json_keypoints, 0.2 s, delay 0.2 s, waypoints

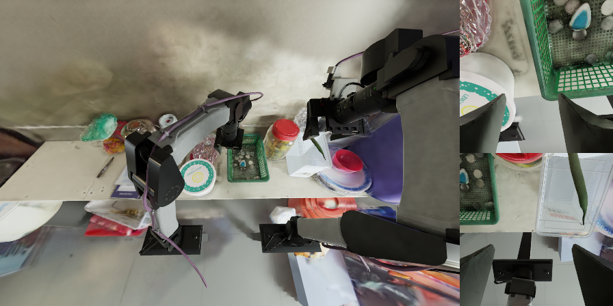R 265 -276 314, 45 -1 -89, 0 -100 0, 87. L 308 16 159, 17 -1 -98, -18 -98 -3, 58. Camera 0 14 626, 55 -1 -84, -2 -100 1
{"right": {"points": [210.3, -275.7, 421.4, 264.9, -222.9, 314.2, 264.5, -329.9, 314.7]}, "left": {"points": [286.7, 16.4, 276.7, 300.6, -22.6, 157.6, 314.4, 54.1, 159.6]}}

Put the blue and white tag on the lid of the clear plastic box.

{"left": {"points": [297.8, -31.3, 261.1, 315.4, -71.6, 143.3, 328.0, 2.7, 143.8]}}
